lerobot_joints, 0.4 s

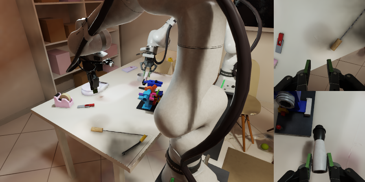R joints -5 28 33 -118 28 146 -110, 520 -135 109, -10 50 -86, 93 35 10, 31. L joints -22 4 12 -125 -1 128 110, 533 387 214, 0 0 -100, -89 45 0, 33. Camera -104 936 642, 49 -73 -48, -83 -55 -1
{"right_j1.pos": -5.2, "right_j2.pos": 27.6, "right_j3.pos": 32.9, "right_j4.pos": -118.4, "right_j5.pos": 28.4, "right_j6.pos": 145.6, "right_j7.pos": -109.9, "right_grip.pos": 36, "left_j1.pos": -22.4, "left_j2.pos": 3.5, "left_j3.pos": 12.5, "left_j4.pos": -124.8, "left_j5.pos": -1.3, "left_j6.pos": 128.2, "left_j7.pos": 110.0, "left_grip.pos": 39}

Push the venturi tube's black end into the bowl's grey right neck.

{"right_j1.pos": -17.8, "right_j2.pos": 28.9, "right_j3.pos": 40.3, "right_j4.pos": -124.0, "right_j5.pos": 45.1, "right_j6.pos": 135.9, "right_j7.pos": -119.6, "right_grip.pos": 0, "left_j1.pos": -22.4, "left_j2.pos": 3.5, "left_j3.pos": 12.5, "left_j4.pos": -124.8, "left_j5.pos": -1.3, "left_j6.pos": 128.2, "left_j7.pos": 110.0, "left_grip.pos": 40}
